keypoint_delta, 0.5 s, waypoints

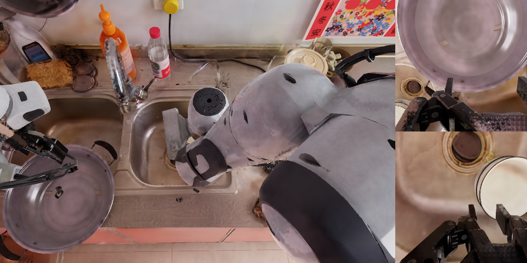R 23 833 376, -3 98 19, -19 -19 96, 31. L -338 608 233, -1 100 0, -97 -1 24, 79. Camera 818, 1 90 44, 100 -1 0

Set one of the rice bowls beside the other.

R494514505500500494499499503 L495497499497501501506501498
